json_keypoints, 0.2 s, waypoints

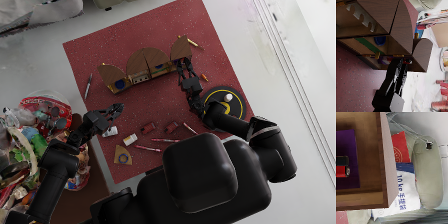R 490 -175 134, 99 -10 0, -10 -99 -9, 19. L 369 160 256, 32 -82 -47, -93 -37 0, 0. Camera 138 42 1349, 12 -5 -99, -38 -92 0
{"right": {"points": [370.3, -162.8, 133.9, 491.6, -155.6, 135.6, 487.6, -194.6, 132.0]}, "left": {"points": [329.7, 258.3, 311.9, 359.4, 156.1, 255.6, 378.0, 163.4, 255.6]}}

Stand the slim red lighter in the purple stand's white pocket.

{"right": {"points": [370.5, -159.5, 129.4, 491.0, -160.7, 129.0, 488.7, -183.1, 129.1]}, "left": {"points": [329.4, 258.2, 311.8, 359.2, 156.0, 255.3, 377.8, 163.4, 255.4]}}
